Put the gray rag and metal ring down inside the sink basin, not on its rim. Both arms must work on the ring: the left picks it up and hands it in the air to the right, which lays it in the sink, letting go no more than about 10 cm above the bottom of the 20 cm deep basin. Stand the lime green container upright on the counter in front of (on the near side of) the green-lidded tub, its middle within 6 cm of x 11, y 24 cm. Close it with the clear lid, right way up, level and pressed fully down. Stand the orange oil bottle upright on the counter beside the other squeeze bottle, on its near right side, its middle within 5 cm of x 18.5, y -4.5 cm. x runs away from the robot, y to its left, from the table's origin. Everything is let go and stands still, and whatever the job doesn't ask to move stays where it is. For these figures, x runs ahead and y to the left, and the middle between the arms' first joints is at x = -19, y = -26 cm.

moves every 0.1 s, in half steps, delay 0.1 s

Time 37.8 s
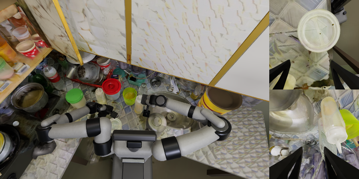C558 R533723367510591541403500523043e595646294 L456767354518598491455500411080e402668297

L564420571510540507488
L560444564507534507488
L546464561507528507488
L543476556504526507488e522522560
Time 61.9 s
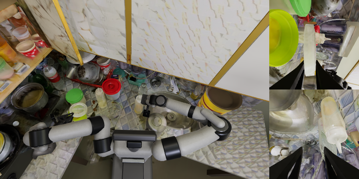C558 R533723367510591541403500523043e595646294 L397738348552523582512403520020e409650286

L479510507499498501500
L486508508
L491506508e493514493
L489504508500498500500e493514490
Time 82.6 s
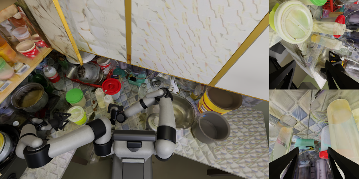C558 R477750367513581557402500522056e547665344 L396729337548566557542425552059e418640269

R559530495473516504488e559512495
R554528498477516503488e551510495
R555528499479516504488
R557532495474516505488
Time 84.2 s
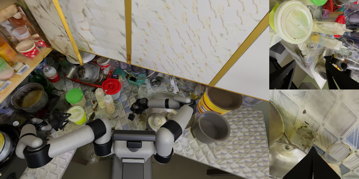C558 R518774364516599494417516553000e583679335 L396729337548566557542425552059e418640269

R523516497489506503500
R530520496487508501500
R528518497489508500500
R518512496492506500500
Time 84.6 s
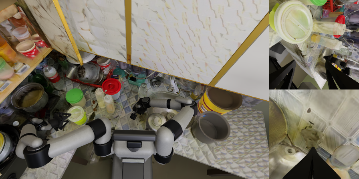C558 R522777363515598487419519555000e584680334 L396729337548566557542425552059e418640269

R516512496493506501500
R516512496493504501500
R517512497493504501500
R517512497493506501500
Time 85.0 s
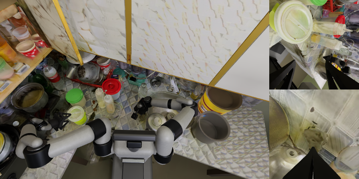C558 R524779363514598483420521557000e585681333 L396729337548566557542425552059e418640269

R511508497494504500500
R509504497
R503502497
hold
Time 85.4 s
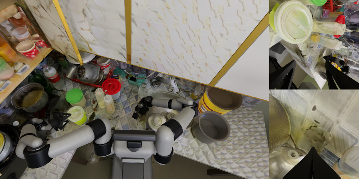C558 R526780363514597481421522557000e586682333 L396729337548566557542425552059e418640269

hold
hold
hold
hold
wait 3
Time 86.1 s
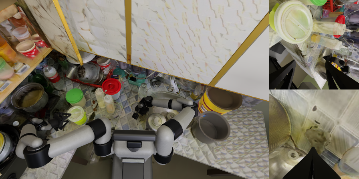C558 R526780363513597480421523557000e586682333 L396729337548566557542425552059e418640269

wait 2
R503506500
R503512500
R503514500
R501514499
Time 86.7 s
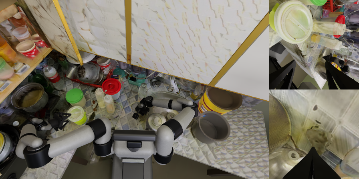C558 R527781362514597479422523558000e586683333 L396729337548566557542425552059e418640269

R499514501500498500500
R499516501
R500518500
R494512497
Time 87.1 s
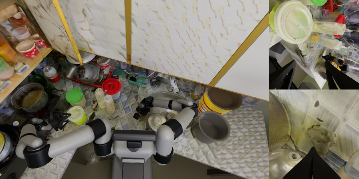C558 R529784363514597478423524559000e586684333 L396729337548566557542425552059e418640269

R493512499
R494512500
R493514499
R492514497
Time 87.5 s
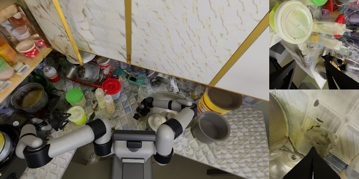C558 R529786363514597478423524558000e586686333 L396729337548566557542425552059e418640269

R492514500
R492514500
R493514499
R493516499
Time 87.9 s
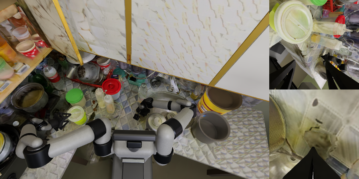C558 R529788363514597478423525558000e586687333 L396729337548566557542425552059e418640269

R500500500500500500500
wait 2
R496502499
R491504503
R490508507
R487508515506500503500
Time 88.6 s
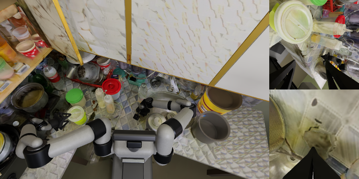C558 R529788363514597478423525558000e585687334 L396729337548566557542425552059e418640269

R481508518513498507500
R477508520517498511500
R477508520517498511500
R480508514514498509500
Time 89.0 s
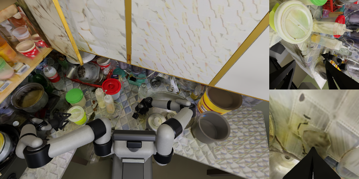C558 R525788368510599486421516559000e585688334 L396729337548566557542425552059e418640269

R480508514515498510500
R486492508514490511500
R494476500510482510500
R493464487513472510540
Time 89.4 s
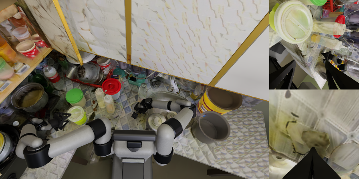C558 R522788370503600494418506557000e586687333 L396729337548566557542425552059e418640269

R483456486517468511540
R487468493513480507540e516484485
R497484506507494501538e509498492
R501494510503500500526
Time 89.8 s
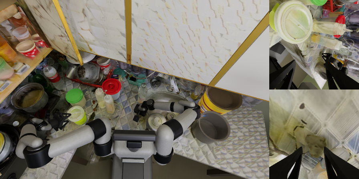C558 R520782367497600501410497543051e589683330 L396729337548566557542425552059e418640269

R499502499500500500512
R499502496
hold
hold
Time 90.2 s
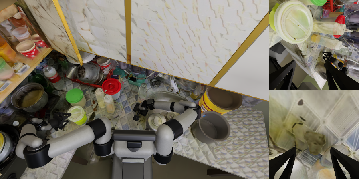C558 R520782368497600502410497544069e590684330 L396729337548566557542425552059e418640269

R496504499501496501500
R492510500501492501500
R490512499501490501500
R490514501501492501500
R480512497501490501500
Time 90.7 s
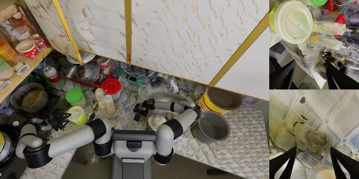C558 R521783368498600502409497541069e589684330 L396729337548566557542425552059e418640269

R482514498501490501500
R486514497501494501500
R490516499
R492516497
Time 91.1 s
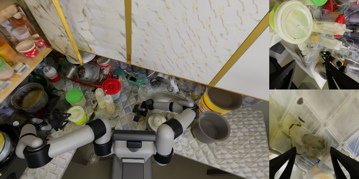C558 R519786368498600502407497537069e588686331 L396729337548566557542425552059e418640269

R492514500
R492512500
R493512501
R493512501
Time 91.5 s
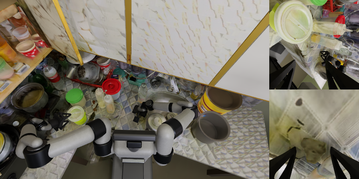C558 R519788368497600502407497537069e588688332 L396729337548566557542425552059e418640269

R494512500
R500500500500500500500
hold
R500500500
R497496500
R499494499
R497496500
hold
R499500501
R497498500500500500494
R496498499501500501494
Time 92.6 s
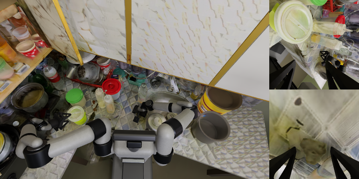C558 R519789368497600502407497537069e587688332 L396729337548566557542425552059e418640269

R494498500501498501488
R499498501500498500488
R496498501500500500488
R496498501501500501488
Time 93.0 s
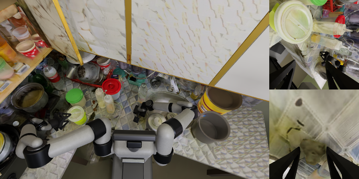C558 R519789367497600502407497537052e587688332 L396729337548566557542425552059e418640269

R496498501501500501488
R496498501503498500488
R496498501503498500488
R497498503501500501488
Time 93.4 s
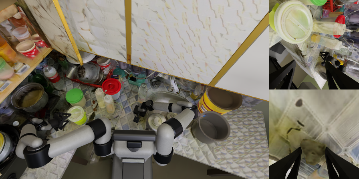C558 R519789367497600501407497537047e587688332 L396729337548566557542425552059e418640269

R497498503501500501494
R496498501501500501494
R496498501501500501494
R497498503503500500504
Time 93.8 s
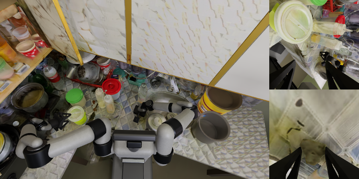C558 R519789367497600502407497537047e587688332 L396729337548566557542425552059e418640269

R497498503
R497498503
R496498501
hold
hold
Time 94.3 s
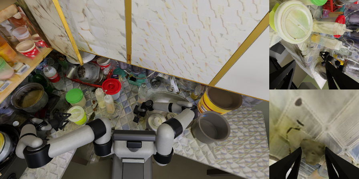C558 R519789367498600502407497538047e588688332 L396729337548566557542425552059e418640269

R507460510500500500500
R515422521500504500500
R542426534501518499500
R563452547506530497500
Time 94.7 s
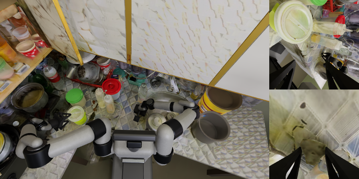C558 R520782368497600500408497540047e589684330 L396729337548566557542425552059e418640269

R552484522500524497500e526492475
R552490522500522497500e526500475
R555490524500528500500
R555500513497524500500
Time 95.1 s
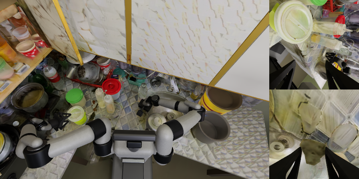C558 R531776375498600503416497555047e594681326 L396729337548566557542425552059e418640269

R559504515497528500500
R563502522500532500500
R551504517500524500500
R555510516500524500500
